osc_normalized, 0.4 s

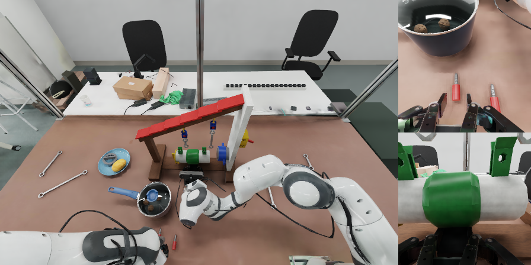R 515 39 57, 95 -4 -30, -4 -100 1, 41. L 120 198 40, 48 -1 -88, -3 -100 0, 36. Camera 69 1 930, 63 0 -78, 0 -100 0

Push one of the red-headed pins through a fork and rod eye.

[0.000, 0.002, -0.001, 0.000, 0.000, 0.000, 0.97, 0.000, 0.004, -0.012, 0.006, 0.006, 0.003, 0.17]
